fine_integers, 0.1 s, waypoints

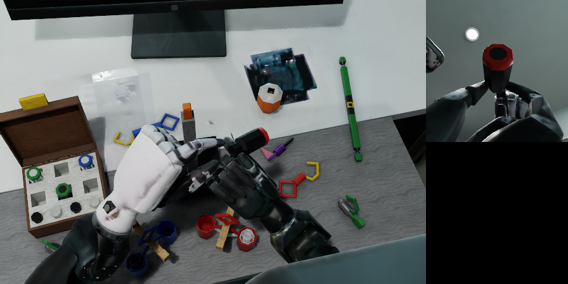R 389 -10 307, 0 28 96, 90 42 -13, 17, tips 3 91 172, 5 133 184, -7 91 119, -27 92 121, -46 95 119. L 381 20 317, 15 -96 -23, 22 -20 96, 35, tips 14 101 164, 16 159 170, 22 103 108, 41 105 108, 58 110 104. Camera 107 80 868, 47 -10 -88, -20 -98 0
38856,-1049,30718,-2560,-1574,-11076,1703,302,9083,17215,507,13308,18385,-738,9085,11925,-2746,9206,12124,-4580,9500,11931,38149,1968,31657,17777,3113,-200,3488,1372,10058,16437,1600,15925,17041,2173,10272,10791,4123,10511,10823,5793,10966,10448

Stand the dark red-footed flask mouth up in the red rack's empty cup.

38855,-1033,30693,-2545,-1557,-11111,617,305,9083,17215,508,13292,18381,-738,9085,11925,-2746,9206,12124,-4580,9500,11931,38524,251,31106,17740,3076,-134,3438,1372,10085,16431,1600,15876,17040,2173,10272,10791,4123,10511,10823,5793,10966,10447
